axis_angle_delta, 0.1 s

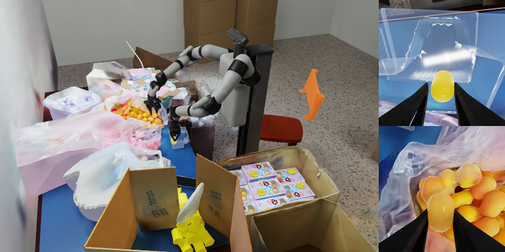R 412 -289 108, -1 12 -99, 100 8 0, 31. L 345 -70 47, -1 -1 -100, 14 99 -1, 36. Camera 856 1552 1296, -29 -77 -56, -94 35 0

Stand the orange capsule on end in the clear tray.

right position: -0.4 1.9 1.8; rotation: 1.00 0.05 0.00 7.5; gripper: 2.6
left position: 0.4 0.4 1.8; rotation: 0.70 -0.59 0.40 1.1; gripper: 3.6
